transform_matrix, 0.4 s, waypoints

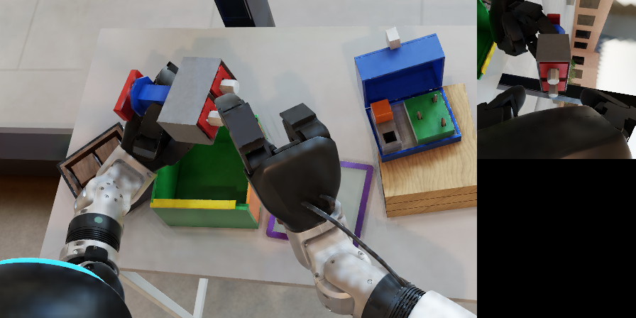R 315 -19 245, 70 69 -17, 5 19 98, 64, tips -23 47 131, -26 119 125, -51 43 53. L 359 80 218, -8 -39 92, 98 -22 -1, 19, tips 19 69 125, 15 90 124, 47 33 51. Camera 1 -199 854, 40 25 -88, 12 -97 -23
right matrix: -0.710 0.046 0.702 0.315 0.696 0.194 0.691 -0.019 -0.104 0.980 -0.170 0.245; gripper: 0.064; thumb: -0.023 0.047 0.131; index: -0.026 0.119 0.125; middle: -0.051 0.043 0.053
left matrix: -0.208 0.975 -0.077 0.359 -0.894 -0.222 -0.389 0.080 -0.396 -0.012 0.918 0.218; gripper: 0.019; thumb: 0.019 0.069 0.125; index: 0.015 0.090 0.124; middle: 0.047 0.033 0.051

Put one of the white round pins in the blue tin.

right matrix: -0.724 0.069 0.686 0.317 0.683 0.210 0.699 -0.012 -0.096 0.975 -0.199 0.243; gripper: 0.026; thumb: -0.021 0.061 0.131; index: -0.024 0.110 0.125
left matrix: -0.210 0.975 -0.078 0.358 -0.894 -0.224 -0.389 0.080 -0.397 -0.012 0.918 0.218; gripper: 0.000
